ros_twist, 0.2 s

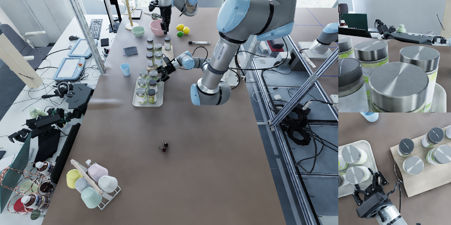R 434 -17 367, 0 0 -100, -28 -96 0, 36. L 524 114 54, 83 38 -42, 41 -91 0, 79. Camera 363 1110 1018, 3 -57 -82, -100 -4 -1

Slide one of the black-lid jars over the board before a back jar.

right_twist: {linear: {x: -0.006, y: -0.009, z: 0.007}, angular: {x: 0.00, y: 0.00, z: 0.16}}
right_gripper: {position: 0.036}
left_twist: {linear: {x: 0.000, y: 0.000, z: 0.041}, angular: {x: 0.00, y: 0.00, z: 0.00}}
left_gripper: {position: 0.079}
